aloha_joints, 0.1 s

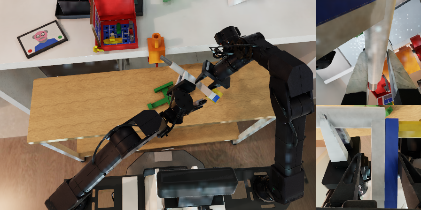R joints 17 132 -105 58 32 40, 367 -131 -4, -6 53 -85, -39 -80 -47, 48. L joints -53 149 -71 -65 38 110, 421 -70 -18, 96 -26 -10, 5 50 -86, 24. Camera 6 55 705, 38 -3 -93, -6 -100 0
[-0.931, 2.592, -1.234, -1.138, 0.661, 1.920, 0.24, 0.291, 2.308, -1.836, 1.019, 0.566, 0.705, 0.47]

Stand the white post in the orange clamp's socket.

[-0.932, 2.588, -1.235, -1.156, 0.666, 1.914, 0.00, 0.291, 2.308, -1.836, 1.019, 0.566, 0.705, 0.48]
